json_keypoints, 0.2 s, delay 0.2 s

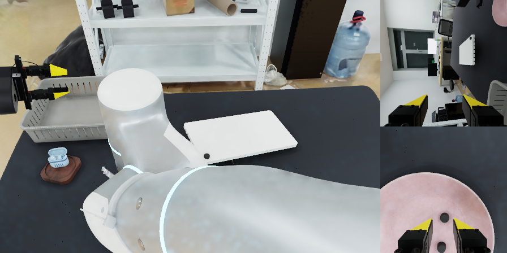R 467 138 45, 1 1 -100, -94 -33 -1, 27. L 702 346 259, 33 -93 -17, -6 17 -98, 46. Camera 81 34 704, 72 1 -70, 0 -100 -1
{"right": {"points": [465.5, 136.8, 164.6, 488.9, 145.5, 44.9, 444.7, 130.1, 44.3]}, "left": {"points": [663.0, 457.5, 279.5, 700.6, 351.6, 226.2, 704.2, 340.7, 290.9]}}

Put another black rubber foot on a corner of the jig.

{"right": {"points": [465.0, 135.9, 139.6, 487.0, 143.6, 19.7, 444.4, 128.8, 19.4]}, "left": {"points": [663.0, 457.6, 279.6, 700.6, 351.6, 226.2, 704.3, 340.7, 291.1]}}
